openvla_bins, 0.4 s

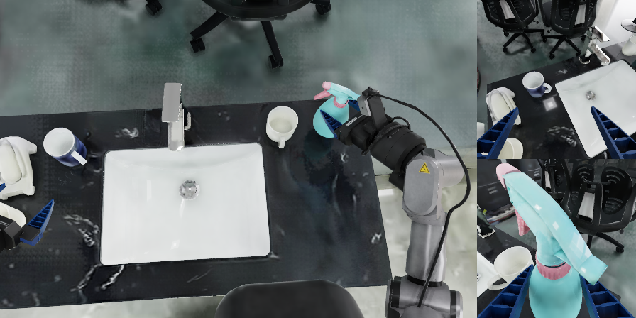R 228 -124 957, -55 -55 63, 79 -58 20, 59. L -412 75 773, 26 -55 79, 95 30 -10, 101. Camera 1015, 0 -32 -95

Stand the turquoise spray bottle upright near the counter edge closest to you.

131 201 95 129 120 104 45 128 128 128 128 128 128 255
